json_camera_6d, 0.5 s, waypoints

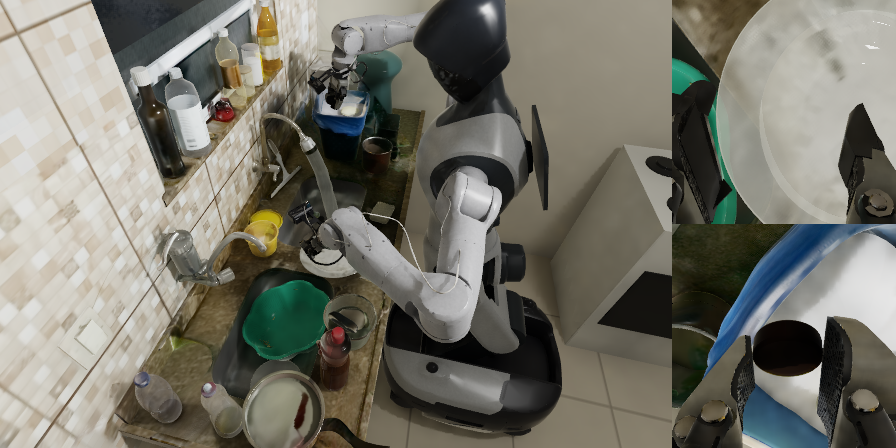R -5 -452 1481, -17 72 67, -50 -65 58, 31. L -63 64 1176, -33 22 92, 77 -51 40, 53. Camera 1129, 1 -71 -71
{"right": {"position": [-0.005, -0.452, 1.481], "rotation": [-0.852, 0.233, -0.469, -0.495, -0.648, 0.578], "gripper": 0.031}, "left": {"position": [-0.063, 0.064, 1.176], "rotation": [-0.551, -0.834, -0.003, 0.765, -0.507, 0.396], "gripper": 0.053}}

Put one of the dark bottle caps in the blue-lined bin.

{"right": {"position": [-0.010, -0.469, 1.548], "rotation": [-0.896, 0.105, -0.432, -0.385, -0.668, 0.637], "gripper": 0.000}, "left": {"position": [-0.073, 0.015, 1.239], "rotation": [-0.548, -0.836, -0.011, 0.769, -0.509, 0.387], "gripper": 0.055}}
